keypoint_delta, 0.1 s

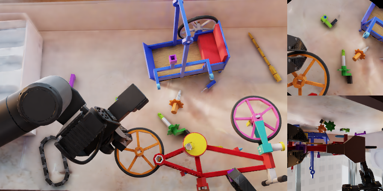R 173 793 63, -59 0 81, 0 -100 0, 18. L -97 792 165, 20 97 16, 65 0 -76, 13. Camera 909, -6 94 33, 100 6 0

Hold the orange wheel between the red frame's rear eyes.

R500500500500482500500518500 L521499490494500510511500491
